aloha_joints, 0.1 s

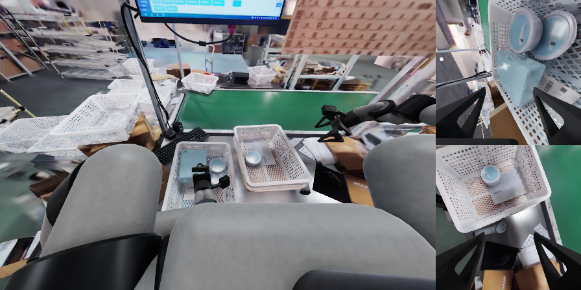R joints -21 96 -18 -102 31 1 -64, 490 -414 315, 26 40 -88, 94 -31 14, 89. L joints -4 54 -79 -141 -44 89 19, 349 130 184, 86 20 -47, -46 -7 -88, 89. Torso joints 708. Base. Camera 64 62 677, 69 -1 -73, 0 -100 2
[-0.066, 0.934, -1.379, -2.463, -0.763, 1.551, 0.339, 0.99, -0.366, 1.672, -0.308, -1.783, 0.547, 0.016, -1.114, 0.99, 0.708, 0.000, 0.000, 0.000]

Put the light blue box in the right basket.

[0.037, 0.936, -1.322, -2.463, -0.815, 1.545, 0.339, 1.00, -0.366, 1.671, -0.308, -1.783, 0.546, 0.016, -1.114, 1.00, 0.708, 0.000, 0.000, -0.001]
